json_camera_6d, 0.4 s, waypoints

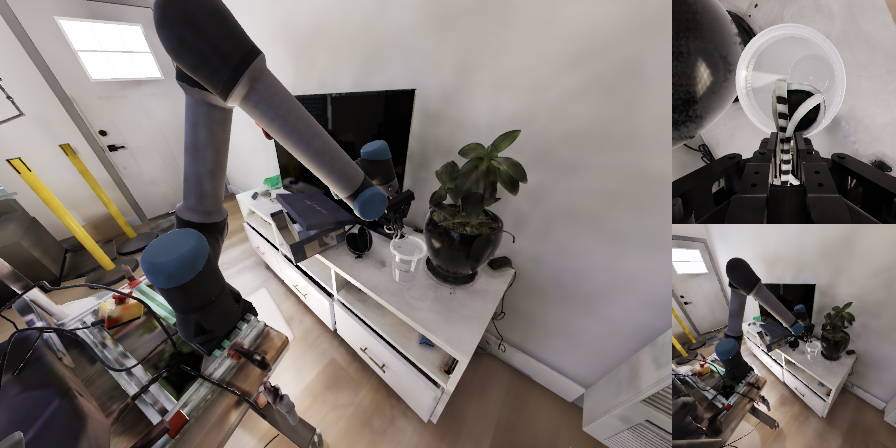R 216 7 745, 38 73 57, -88 47 -1, 12. Camera 1128, -7 -84 -54
{"arm": {"position": [0.216, 0.007, 0.745], "rotation": [0.279, 0.500, -0.820, -0.882, 0.471, -0.013], "gripper": 0.012}}

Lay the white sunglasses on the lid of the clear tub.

{"arm": {"position": [0.246, 0.045, 0.715], "rotation": [0.280, 0.499, -0.820, -0.882, 0.470, -0.015], "gripper": 0.000}}
